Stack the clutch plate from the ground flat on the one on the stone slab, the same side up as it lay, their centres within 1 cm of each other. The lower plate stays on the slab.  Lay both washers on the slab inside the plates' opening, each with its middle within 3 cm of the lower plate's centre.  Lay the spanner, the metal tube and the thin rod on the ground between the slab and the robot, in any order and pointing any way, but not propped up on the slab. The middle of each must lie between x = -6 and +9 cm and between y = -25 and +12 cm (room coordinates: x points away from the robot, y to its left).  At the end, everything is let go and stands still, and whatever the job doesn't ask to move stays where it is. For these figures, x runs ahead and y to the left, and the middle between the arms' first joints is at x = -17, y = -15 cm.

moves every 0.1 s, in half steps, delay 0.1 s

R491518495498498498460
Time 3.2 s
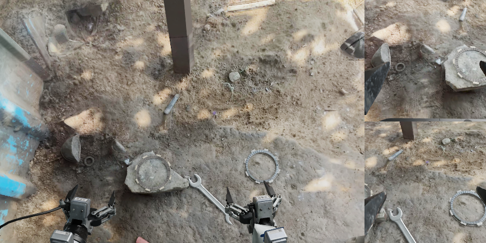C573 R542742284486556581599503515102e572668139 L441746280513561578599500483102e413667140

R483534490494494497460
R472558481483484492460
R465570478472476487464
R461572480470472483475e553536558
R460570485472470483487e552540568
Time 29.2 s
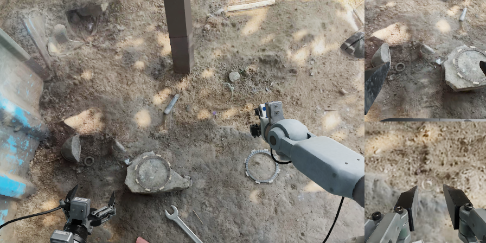C573 R564794338493593537599501516031e604660254 L441746280513561578599500483101e413667140

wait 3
R498518504
R495534509
R499538508
R505534507
R509524505
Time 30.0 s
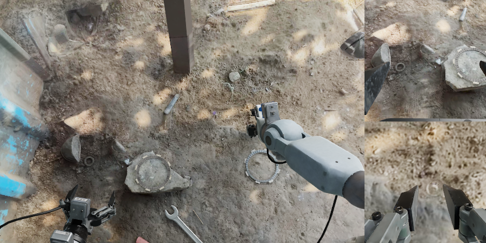C573 R562799340493592538599501517031e601663255 L441746280513561578599500483101e413667140

R506518499
R506514499
R502510500
R502504500
hold
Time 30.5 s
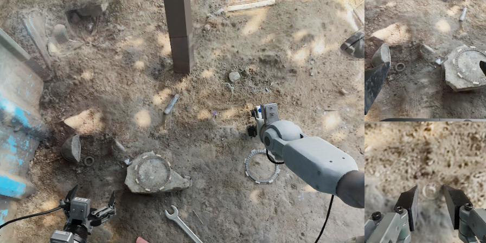C573 R563802340493592538599500517031e598665256 L441746280513561578599500483101e413667140

hold
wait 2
R502504498500500500469
R502504498500500500469
R500504498500500500480
R500502498500500500485
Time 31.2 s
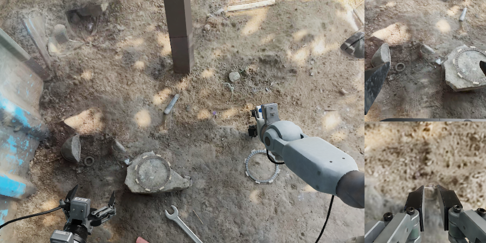C573 R563803340493592538599500516016e598665256 L441746280513561578599500483101e413667140

R500502498498500500485
R500504498498500500485
R500502498
R500502496
R500502496
R500502496
R500502496
R500502496
R500502496
R500502496
R493486493
R487468491
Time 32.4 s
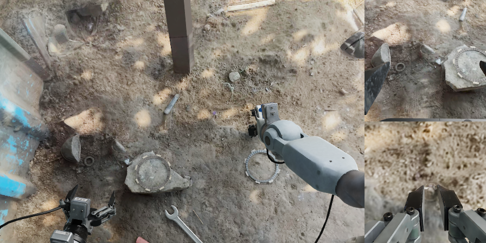C573 R563803340493593537599501516016e598665256 L441746280513561578599500483101e413667140

R475440495502498500490
R466420500504496502490
R438412489502494504490
R421408481502492502490
R394426470502488504490
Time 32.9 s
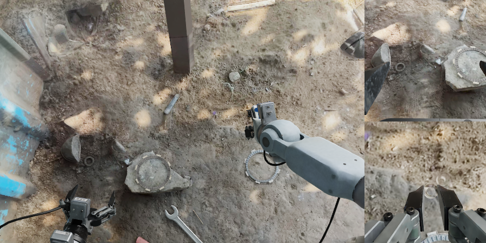C573 R557788335494593536598499519016e605659254 L441746280513561578599500483101e413667140

R379448462502486504490
R374474452500484502490
R367488449500484504490
R373498446500484502490
R377498446500486502490
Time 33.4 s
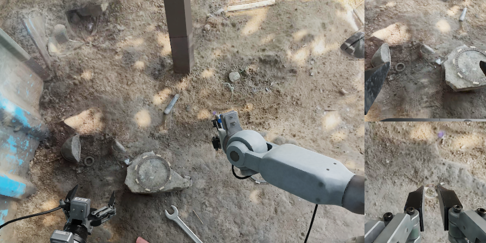C573 R527780324489593536595500530016e602661256 L441746280513561578599500483101e413667140

R375496448500486502490e449542512
R375498448500484502490
R377500450500486502490
R384500453502486502490
R398514458500488502490
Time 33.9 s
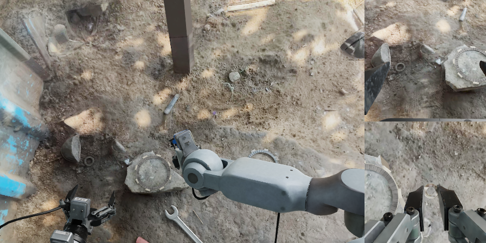C573 R496780311484593534590500543016e588670259 L441746280513561578599500483101e413667140

R415528466500490500490
R443540478
R458544485502498500490
R479542492
R488534497
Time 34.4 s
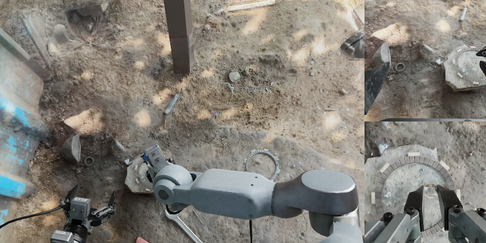C573 R478788303481592533587501549016e574677261 L441746280513561578599500483101e413667140

R496518502
R498506504e495496507
R501500506e499494508
R499496508
R499496508
